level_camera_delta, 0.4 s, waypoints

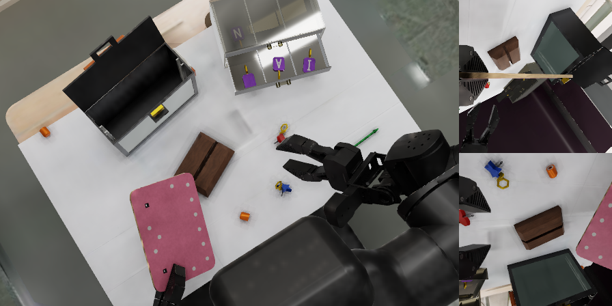R 121 1242 197, -70 66 27, -35 -65 68, 45. L -108 1224 -43, 29 15 95, 59 -81 -5, 6. Camera 1338, 0 99 16, 100 0 0

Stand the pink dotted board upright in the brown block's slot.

R536544555537470484501 L485472551497525543494
